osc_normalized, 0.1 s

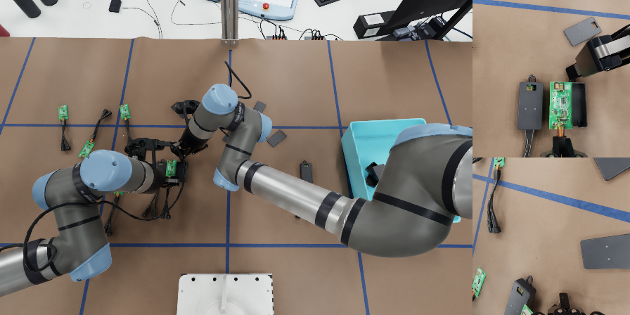R 482 149 16, -18 47 -86, 31 -80 -50, 0. L 380 178 49, 15 -14 -98, -3 -99 14, 12. Camera 193 -21 796, 34 -1 -94, -1 -100 1

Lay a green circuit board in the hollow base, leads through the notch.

[0.000, 0.000, 0.000, 0.000, 0.000, 0.000, 1.00, 0.000, -0.010, -0.015, -0.021, -0.002, 0.000, 1.00]
